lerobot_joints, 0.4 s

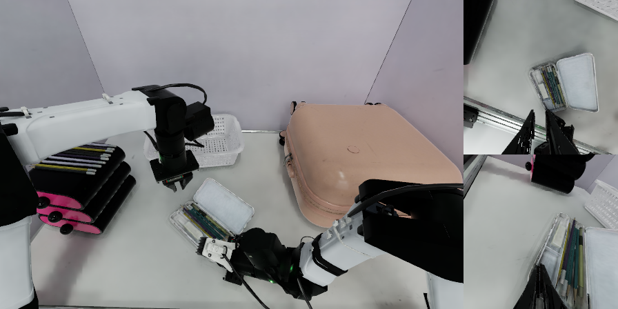R joints 71 121 45 47 5 -18, 171 52 26, 37 80 -47, 92 -24 31, 0. L joints -44 116 106 -81 -4 -72, 284 147 160, 5 6 -100, 48 -88 -3, 14. Camera -88 6 601, 75 0 -66, 2 -100 2
{"right_j1.pos": 71.2, "right_j2.pos": 120.6, "right_j3.pos": 44.8, "right_j4.pos": 47.4, "right_j5.pos": 5.3, "right_j6.pos": -18.3, "right_grip.pos": 0, "left_j1.pos": -43.9, "left_j2.pos": 115.7, "left_j3.pos": 106.4, "left_j4.pos": -81.4, "left_j5.pos": -4.4, "left_j6.pos": -72.4, "left_grip.pos": 16}

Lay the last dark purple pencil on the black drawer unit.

{"right_j1.pos": 71.2, "right_j2.pos": 120.6, "right_j3.pos": 44.8, "right_j4.pos": 47.4, "right_j5.pos": 5.3, "right_j6.pos": -18.3, "right_grip.pos": 0, "left_j1.pos": -46.6, "left_j2.pos": 124.4, "left_j3.pos": 95.3, "left_j4.pos": -62.9, "left_j5.pos": -4.4, "left_j6.pos": -95.2, "left_grip.pos": 14}
